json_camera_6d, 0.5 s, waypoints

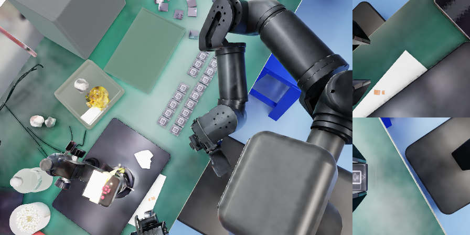R 88 87 958, 1 18 98, -87 48 -8, 38. L -73 349 867, 0 19 98, -33 -93 17, 52. Camera 1009, 0 -18 -98
{"right": {"position": [0.088, 0.087, 0.958], "rotation": [0.486, 0.859, -0.160, -0.874, 0.479, -0.082], "gripper": 0.038}, "left": {"position": [-0.073, 0.349, 0.867], "rotation": [-0.944, 0.323, -0.063, -0.329, -0.928, 0.174], "gripper": 0.052}}

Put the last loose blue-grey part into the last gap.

{"right": {"position": [0.063, -0.057, 0.981], "rotation": [-0.085, 0.980, -0.178, -0.996, -0.085, 0.010], "gripper": 0.031}, "left": {"position": [-0.073, 0.349, 0.867], "rotation": [-0.945, 0.322, -0.063, -0.328, -0.929, 0.174], "gripper": 0.052}}
